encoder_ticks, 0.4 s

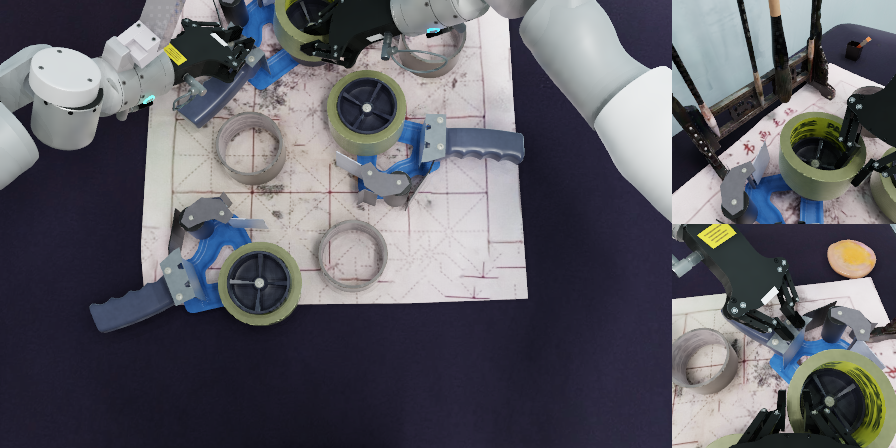R joints 68 19 -80 -50 40 15 51, 545 45 95, 8 74 -66, 99 -12 -1, 14. L joints -71 51 96 -89 -75 17 -2, 553 135 81, 57 -53 -63, -69 -73 0, 14. Camera 165 2 828, 20 2 -98, 1 -100 -1
2825,2259,1135,1478,2507,2217,2625,14,1244,2626,3137,1036,1194,2246,2029,14

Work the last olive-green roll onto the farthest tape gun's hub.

2840,2241,1120,1488,2493,2241,2626,0,1245,2626,3140,1037,1193,2252,2028,15
